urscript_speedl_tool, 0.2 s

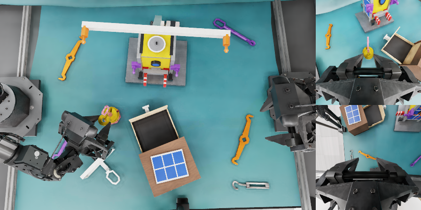R 264 564 69, -40 90 -14, -3 14 99, 63. L -162 705 89, 37 67 65, 87 -1 -49, 33. Camera 778, 0 98 20, 100 0 0

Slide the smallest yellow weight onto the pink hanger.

speedl(in_tool([0.000, 0.000, 0.000, 0.00, 0.00, 0.00]), a=5) # right
rq_move(0) # right
speedl(in_tool([0.023, 0.003, 0.023, 0.00, 0.00, 0.00]), a=5) # left
rq_move(166) # left
